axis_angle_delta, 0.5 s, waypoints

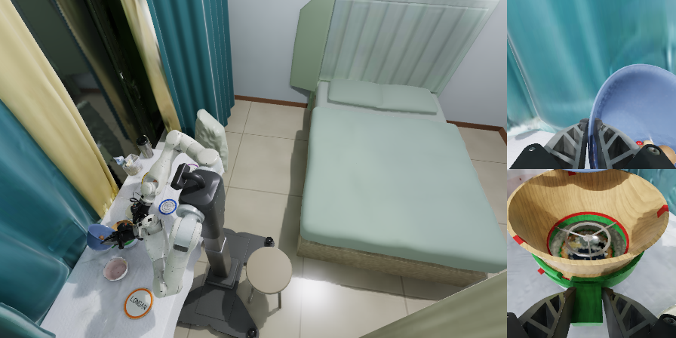R 434 35 77, 36 62 -70, 86 -51 0, 24. L 464 226 233, 88 46 -6, 45 -88 -17, 3. Camera -374 658 1519, 10 -62 -78, -99 -16 0

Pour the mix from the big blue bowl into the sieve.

right position: 0.0 0.0 0.0; rotation: -0.52 0.83 -0.21 0.1; gripper: 0.0
left position: -0.9 -1.4 0.4; rotation: 0.78 -0.62 0.03 9.8; gripper: 0.0
